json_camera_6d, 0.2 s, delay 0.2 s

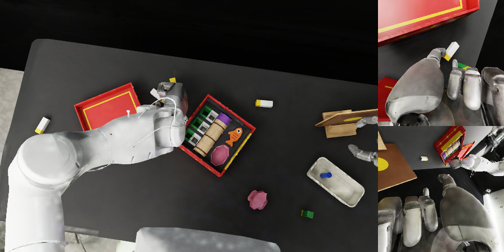R 408 28 801, -59 -11 80, -41 90 -18, 47, tips -54 -66 198, -50 -123 198, -26 -77 96, -8 -80 90, 10 -87 79. L -85 -90 1043, -56 -30 77, 62 -77 15, 34, tips -48 75 194, -47 117 195, -25 79 99, -6 81 93, 14 87 84. Camera 1030, 0 -19 -98
{"right": {"position": [0.408, 0.028, 0.801], "rotation": [0.700, 0.430, 0.570, -0.406, 0.897, -0.177], "gripper": 0.047, "thumb": [-0.054, -0.066, 0.198], "index": [-0.050, -0.123, 0.198], "middle": [-0.026, -0.077, 0.096], "ring": [-0.008, -0.080, 0.090], "little": [0.010, -0.087, 0.079]}, "left": {"position": [-0.085, -0.090, 1.043], "rotation": [-0.556, -0.558, -0.616, 0.616, -0.774, 0.146], "gripper": 0.034, "thumb": [-0.048, 0.075, 0.194], "index": [-0.047, 0.117, 0.195], "middle": [-0.025, 0.079, 0.099], "ring": [-0.006, 0.081, 0.093], "little": [0.014, 0.087, 0.084]}}

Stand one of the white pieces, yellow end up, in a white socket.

{"right": {"position": [0.408, 0.028, 0.800], "rotation": [0.699, 0.430, 0.571, -0.407, 0.896, -0.176], "gripper": 0.049, "thumb": [-0.053, -0.067, 0.198], "index": [-0.050, -0.123, 0.198], "middle": [-0.026, -0.077, 0.096], "ring": [-0.008, -0.080, 0.090], "little": [0.010, -0.087, 0.079]}, "left": {"position": [-0.085, -0.088, 1.052], "rotation": [-0.555, -0.560, -0.614, 0.618, -0.773, 0.146], "gripper": 0.034, "thumb": [-0.048, 0.075, 0.194], "index": [-0.047, 0.118, 0.195], "middle": [-0.025, 0.079, 0.099], "ring": [-0.006, 0.081, 0.093], "little": [0.014, 0.087, 0.084]}}
